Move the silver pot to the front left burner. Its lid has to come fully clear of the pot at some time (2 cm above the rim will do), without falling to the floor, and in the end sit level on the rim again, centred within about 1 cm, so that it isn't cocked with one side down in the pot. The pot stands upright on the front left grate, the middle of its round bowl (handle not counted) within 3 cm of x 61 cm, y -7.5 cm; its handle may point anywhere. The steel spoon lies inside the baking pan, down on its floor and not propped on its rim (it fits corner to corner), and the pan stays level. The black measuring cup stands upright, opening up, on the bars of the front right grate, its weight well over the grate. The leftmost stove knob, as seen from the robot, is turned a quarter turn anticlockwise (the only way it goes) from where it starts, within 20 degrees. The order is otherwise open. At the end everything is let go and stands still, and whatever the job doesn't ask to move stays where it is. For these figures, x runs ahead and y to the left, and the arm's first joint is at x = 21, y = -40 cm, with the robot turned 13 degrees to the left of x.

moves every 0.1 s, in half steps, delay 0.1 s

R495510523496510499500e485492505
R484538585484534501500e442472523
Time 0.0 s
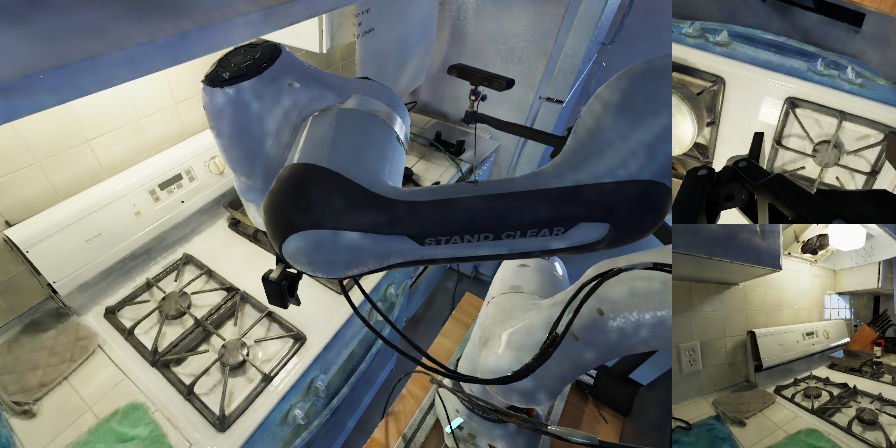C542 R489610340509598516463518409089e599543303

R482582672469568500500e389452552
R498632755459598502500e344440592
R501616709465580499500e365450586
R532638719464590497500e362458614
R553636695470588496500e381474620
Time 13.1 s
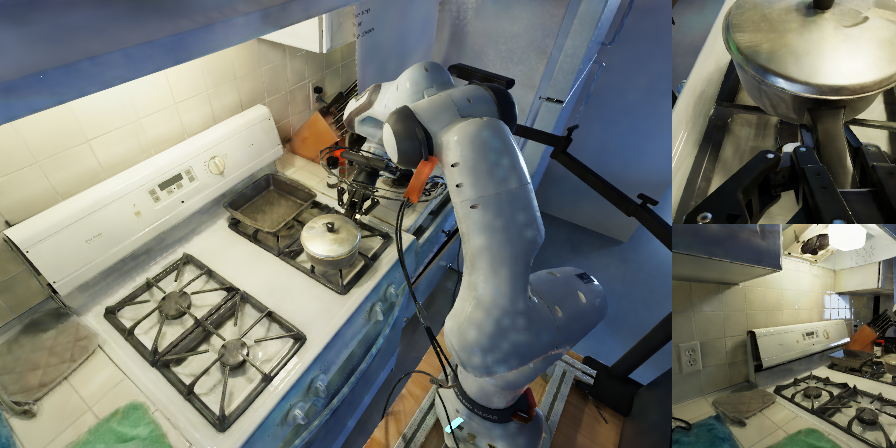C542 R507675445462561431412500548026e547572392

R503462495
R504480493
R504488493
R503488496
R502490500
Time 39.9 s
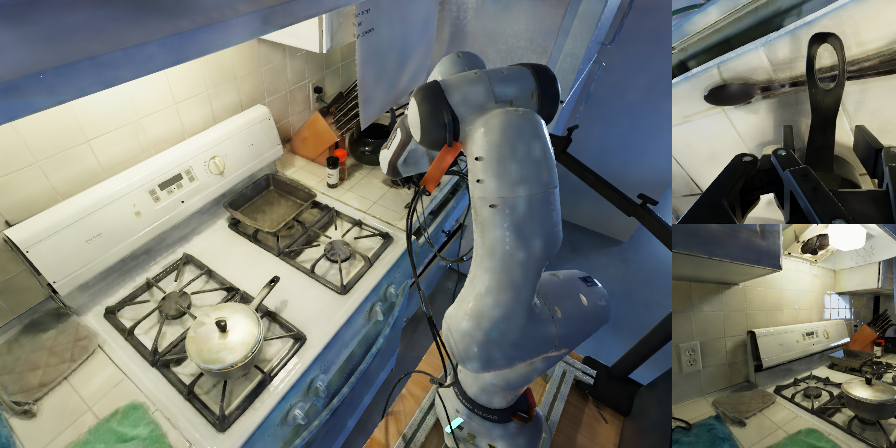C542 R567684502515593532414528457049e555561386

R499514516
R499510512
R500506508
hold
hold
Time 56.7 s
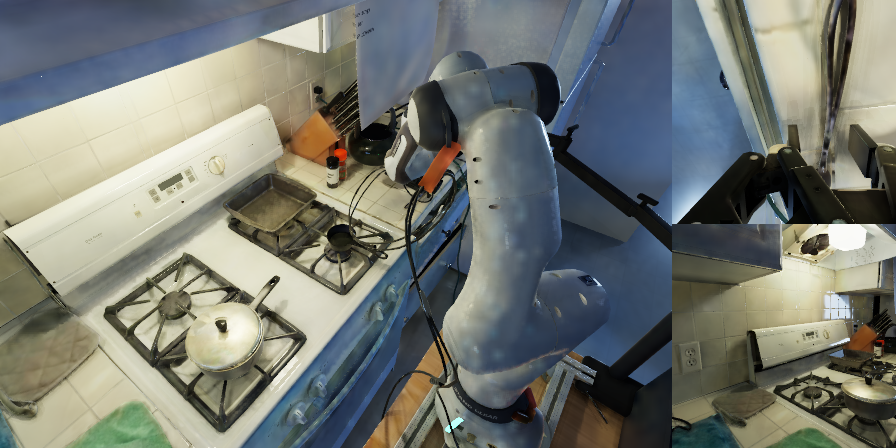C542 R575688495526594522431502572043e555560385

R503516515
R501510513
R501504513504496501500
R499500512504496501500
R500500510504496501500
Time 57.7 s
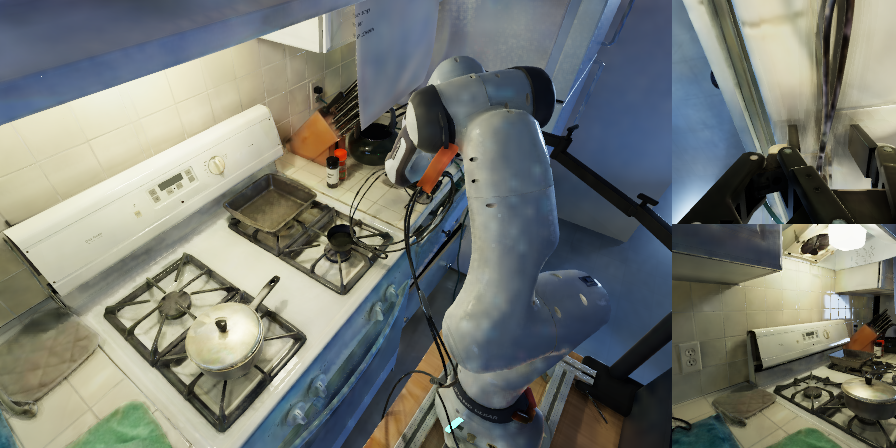C542 R575690497525594523430501572043e555562387

hold
hold
hold
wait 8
R501500496500500500460
R501500496500500500460
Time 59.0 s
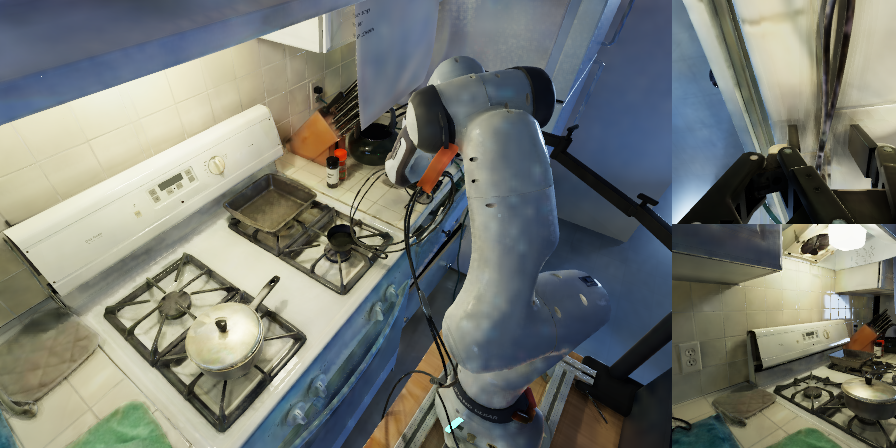C542 R575690497525594524430500571042e555562387

R501502496500500500460
R499504496500500500470
R498500498500500500480
R498500500500500500486
R498500500500500500487
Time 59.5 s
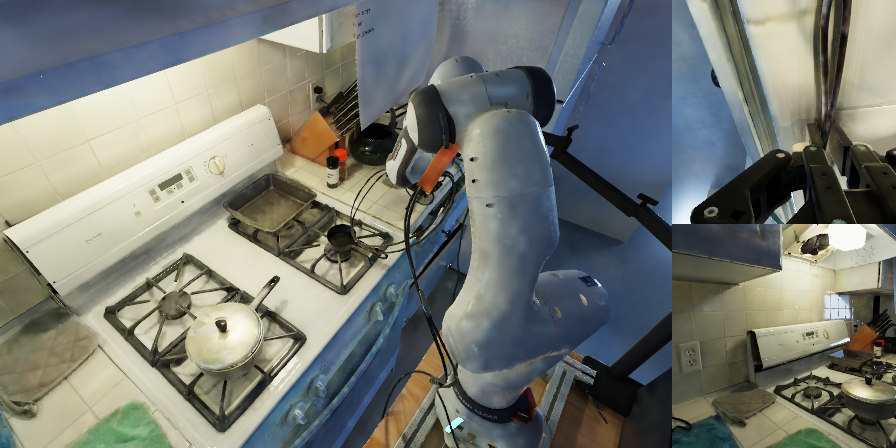C542 R576691497525594524430500571014e555561386

R498500500500500500487
R498500500
R498500500
R498500500
R498500500
R488466491
R477432481
R465396464
R460366449
R459350432
R459346422
R460350416
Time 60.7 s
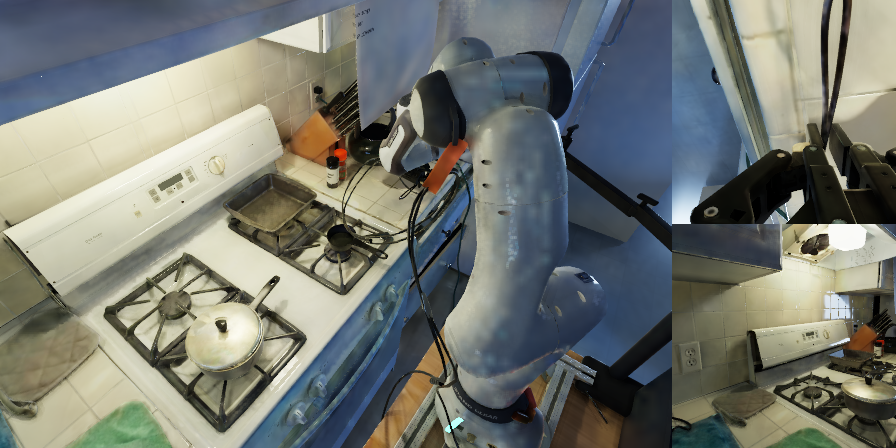C542 R567675493523594525429499570014e555553377

R463354415
R481394435
R497432456
R513466476499506496490
R521486488499506496490
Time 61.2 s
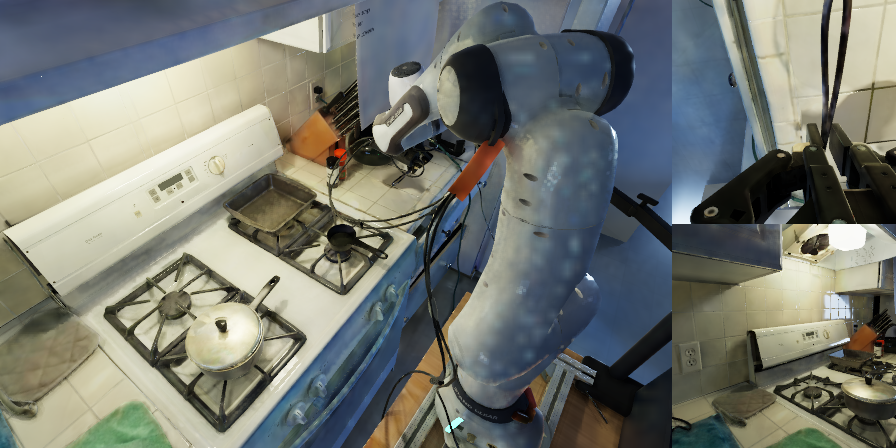C542 R559656482522594525428498570014e558542361

R521490496499506494490
R518488500499504494490
R514486501501504494490
R508486502
R504488503
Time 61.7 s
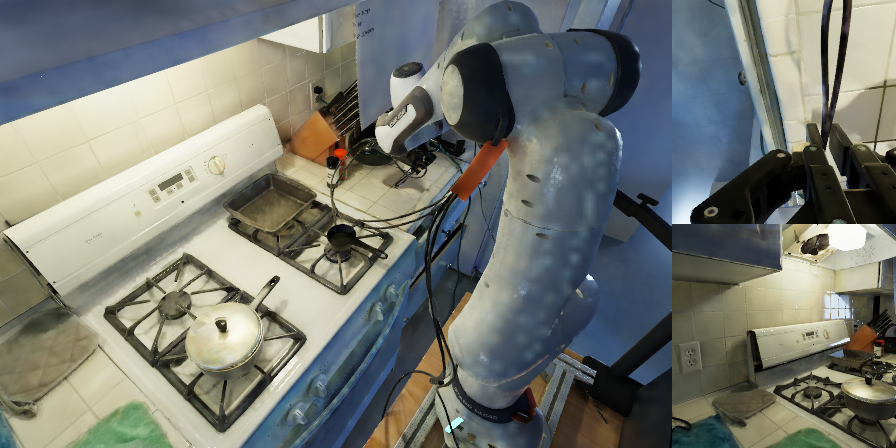C542 R561655481524594524430500571014e559541360

R499490504
R499494504
R499498504
hold
hold
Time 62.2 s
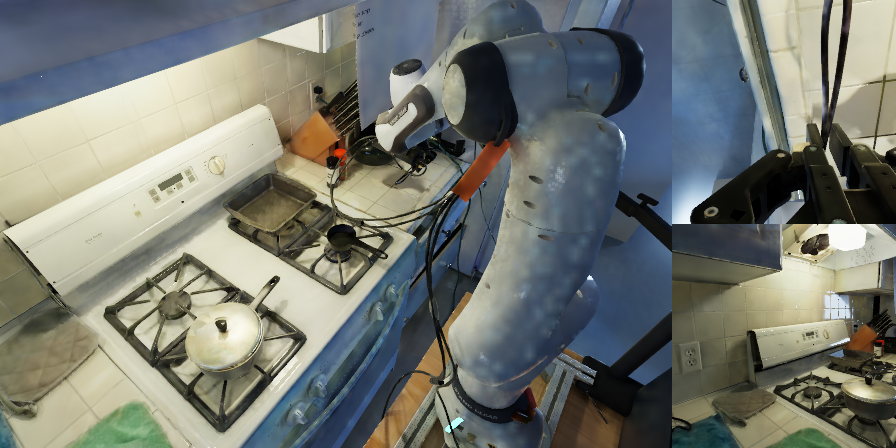C542 R561654481525594524430500571014e559541360

R502502502
R438504512500484500490e484506509
R277510521498442498490e446520521
R283510520498444498490e446520521
R115526495498404498490e406538531
R213530493498426498490e424534529
R096538438498396498490e396548527
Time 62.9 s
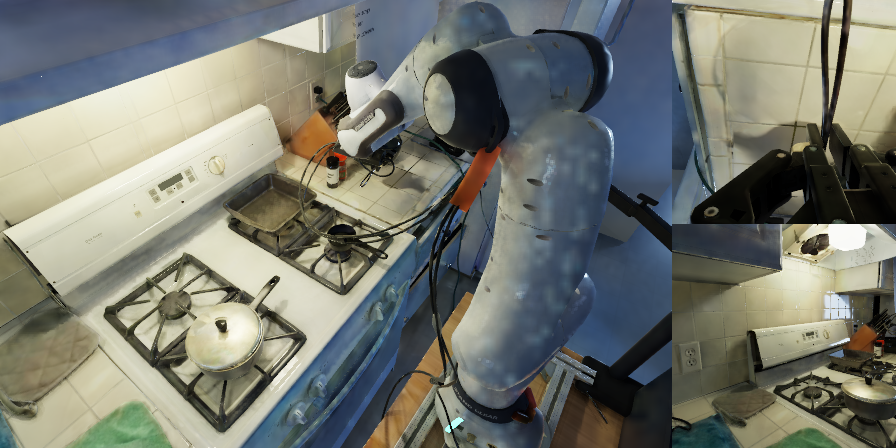C542 R523653480517594531411501546014e552543360

R214534452500422500490e423540525
R153536401500406502490e408546518
R269528433500434502490e436536515
R296526431499440504490e442534512
R382520467499462504490e465526513
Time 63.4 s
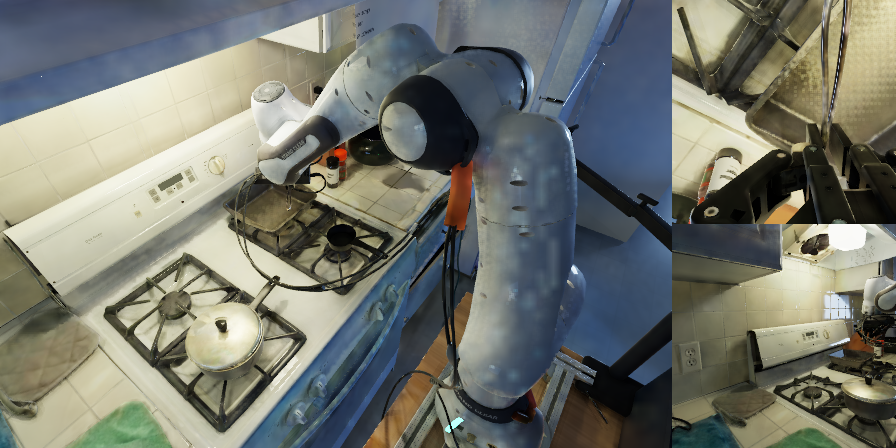C542 R463657462501594534400502497014e537548361

R438516495501476504490
R473512513501488504490
R488512518499492504490
R490512516499494504490
R491512514499494504490
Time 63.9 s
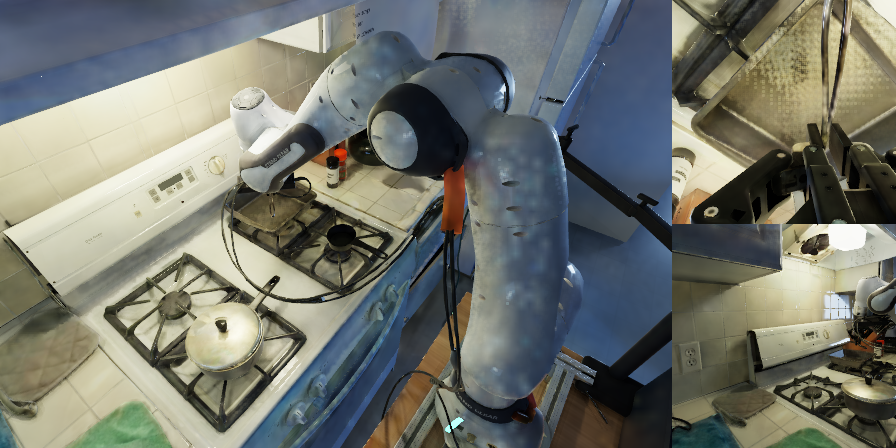C542 R453658458498594534401503486014e534550361

R492512511499496506490
R492510507
R494506501
R495500497
R495498495
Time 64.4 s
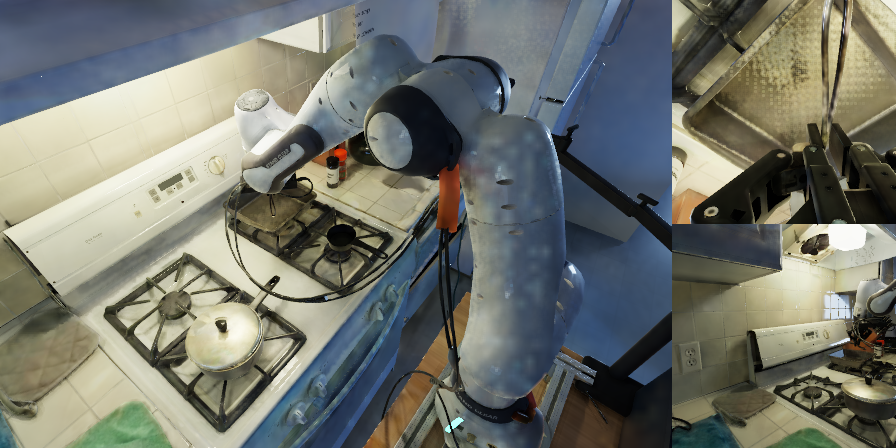C542 R453660461495594534401501484014e533551362

R497496495
R501498496
R502498498
R504498499
R504498499
R503498496
R503498496
R503498496
R503498496
R503498496
R503498496
R503498496
R503498496
R503498496
R503498496
R498520518
R494542538
R489560553
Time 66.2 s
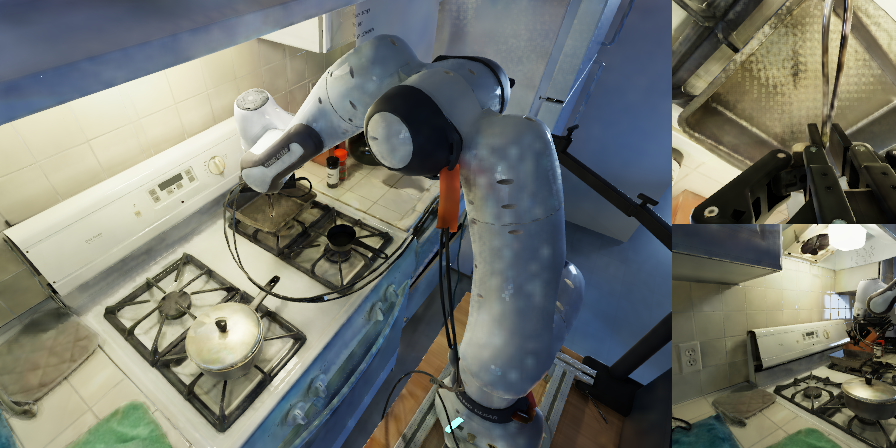C542 R452660460494594534401500484014e533552363

R482580568
R474588574
R469586571502500502490
R470580557
R472572545
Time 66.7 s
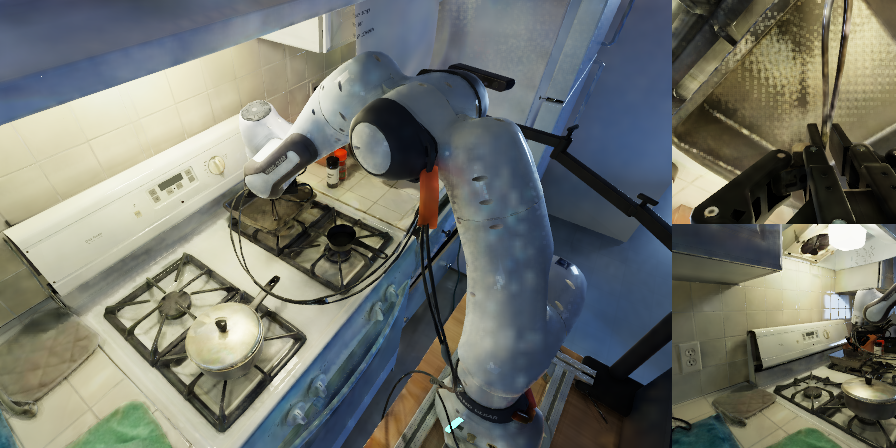C542 R452671468496594533401501485014e529558369

R477562534
R480544528
R483536525
R485532521
R486532519
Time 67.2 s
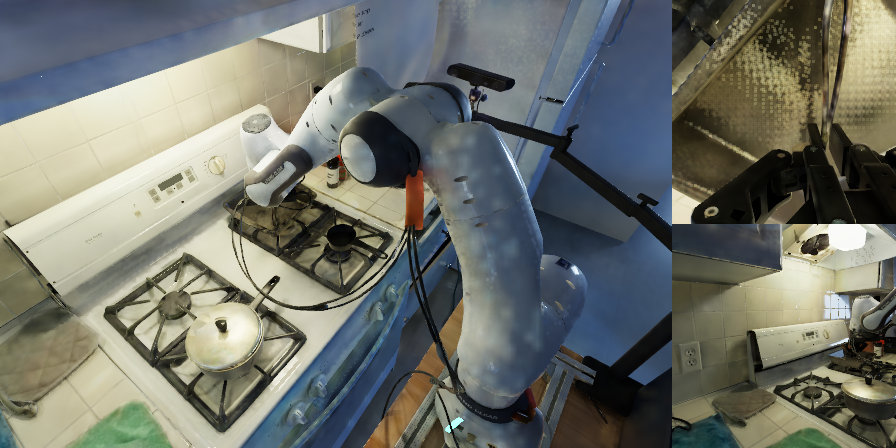C542 R451679470496595532401501485014e526564373

R488534520
R488534520
R490534520
R490532520
R490526520
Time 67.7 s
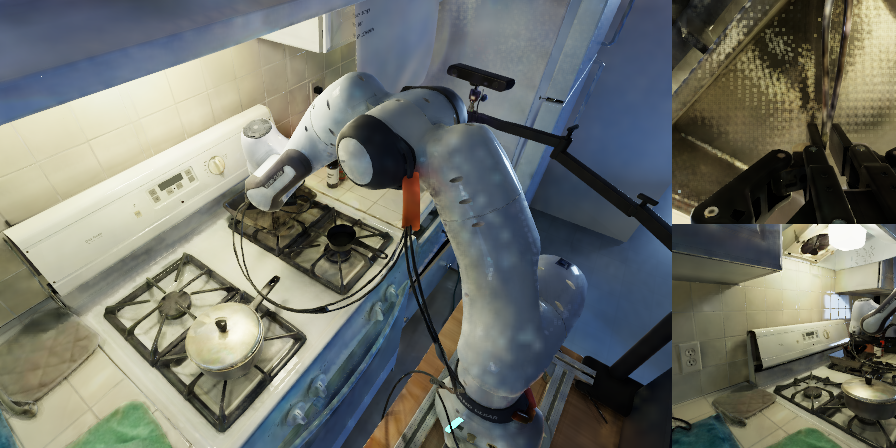C542 R450683470495595532401501484014e525566374

R490520520
R490516520
R490514520
R490514516
R492512511
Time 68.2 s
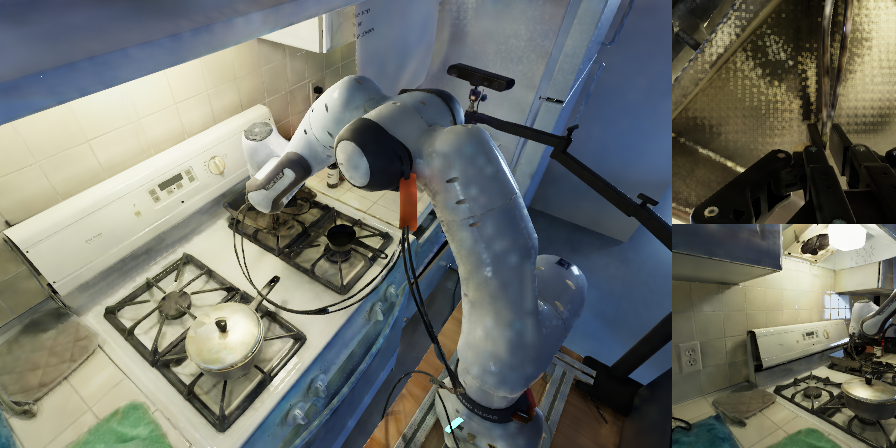C542 R450684472495594533401500484014e524567375

R493506505
R496500501
hold
R501498496
R503498496
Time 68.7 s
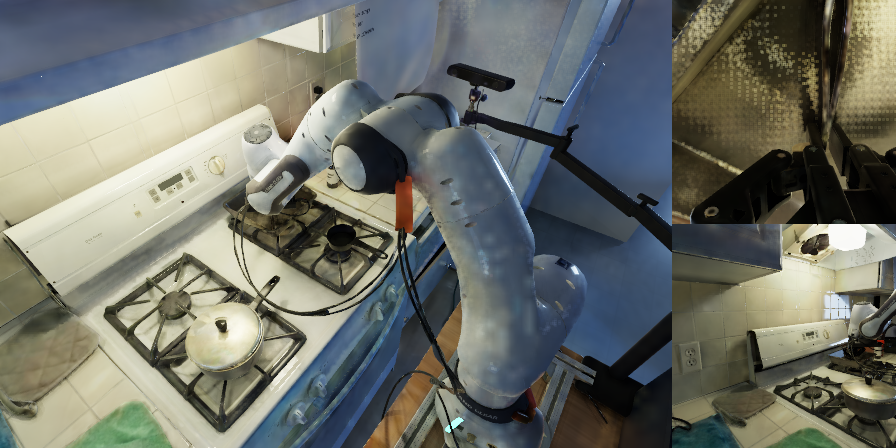C542 R449686473494594534401500484014e523569376

R503498496
R505498497
R505498497
R505498497500500498522
R505498497500500498522
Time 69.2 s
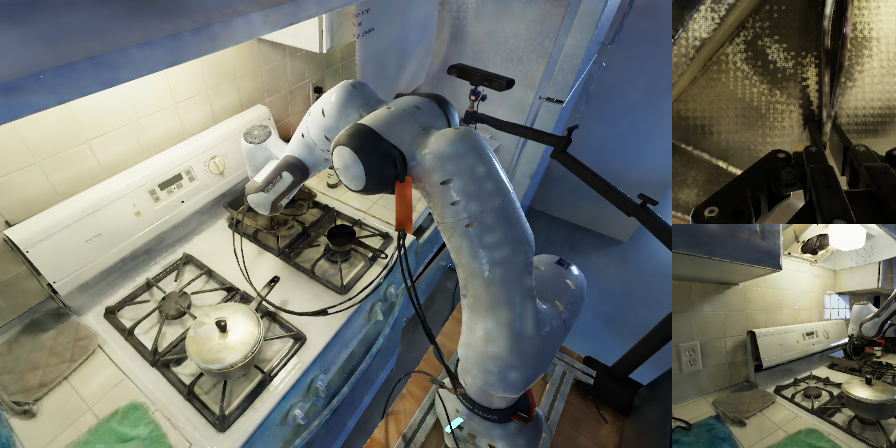C542 R449686473494594534401500485014e523569376

R503498496500500498522
R503500496500500498514
R503466495500500498505
R506432491
R509402477498500498518
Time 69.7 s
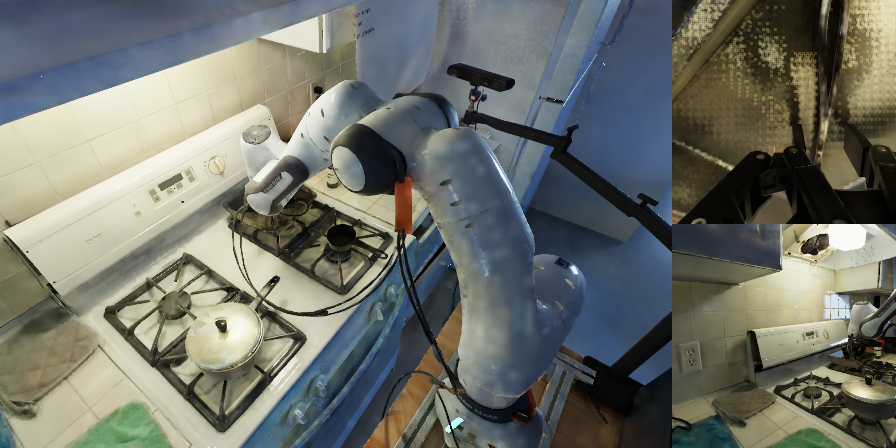C542 R448685473494594534401500485036e523568375

R514384462498500498518
R518384443496500497515
R524390425496498497506
R524428436
R521460449
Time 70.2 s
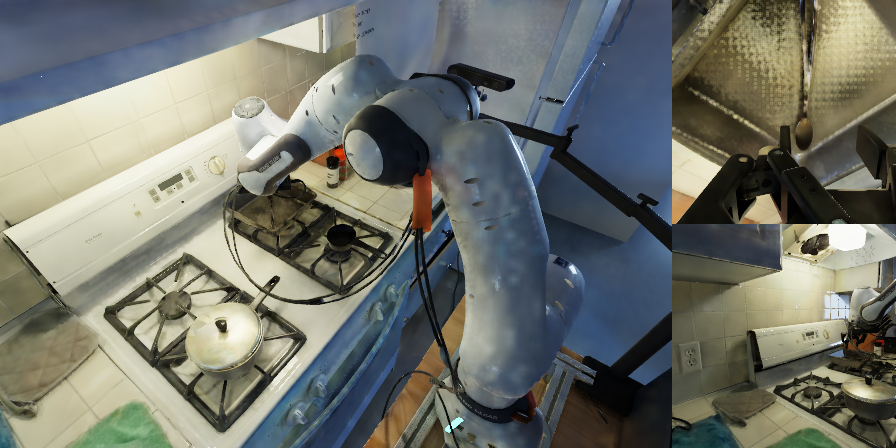C542 R448665469495593536401500485054e527559369

R520488465
R517504477
R512506482
R509502486
R506498489
